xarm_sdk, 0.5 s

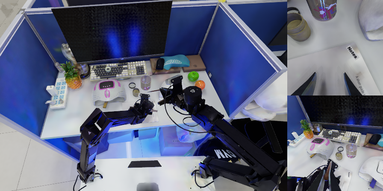R 319 -78 319, 77 56 -30, 54 -83 -16, 6. L 397 -3 37, 73 -15 -67, -19 -98 0, 42. Camera -103 26 886, 57 -2 -82, -3 -100 0
right.set_servo_cartesian([319.3, -78.5, 319.4, -151.4, -69.9, 6.0])
right.set_gripper_position(56)
left.set_servo_cartesian([396.8, -2.6, 37.4, 179.7, -48.3, -10.9])
left.set_gripper_position(403)

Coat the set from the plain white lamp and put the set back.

right.set_servo_cartesian([319.3, -78.4, 319.3, -151.4, -70.0, 5.9])
right.set_gripper_position(0)
left.set_servo_cartesian([402.2, -56.0, 34.1, 180.4, -49.7, -10.3])
left.set_gripper_position(410)
